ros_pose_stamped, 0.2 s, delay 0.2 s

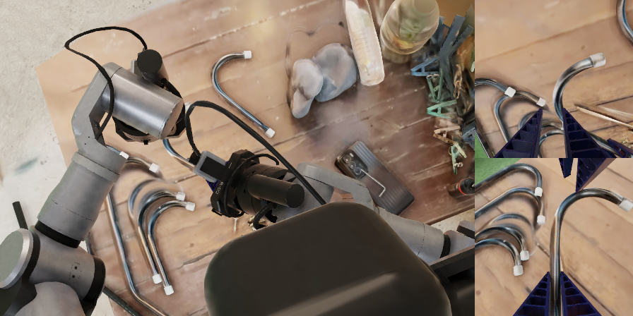R 303 8 84, 48 46 -75, 69 -72 0, 14. L 406 70 111, 9 -2 -100, -28 -96 0, 26. Camera 136 16 1193, 16 -6 -99, -36 -93 0
right_pose: {position: {x: 0.3028, y: 0.0084, z: 0.0844}, orientation: {x: -0.867, y: -0.348, z: -0.330, w: 0.135}}
right_gripper: {position: 0.0138}
left_pose: {position: {x: 0.4058, y: 0.0697, z: 0.1105}, orientation: {x: 0.989, y: -0.139, z: 0.045, w: 0.006}}
left_gripper: {position: 0.0259}

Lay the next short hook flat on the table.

right_pose: {position: {x: 0.3736, y: 0.0134, z: 0.0732}, orientation: {x: -0.864, y: -0.352, z: -0.332, w: 0.139}}
right_gripper: {position: 0.0000}
left_pose: {position: {x: 0.3394, y: 0.1272, z: 0.1174}, orientation: {x: 0.982, y: -0.170, z: 0.077, w: 0.015}}
left_gripper: {position: 0.0154}
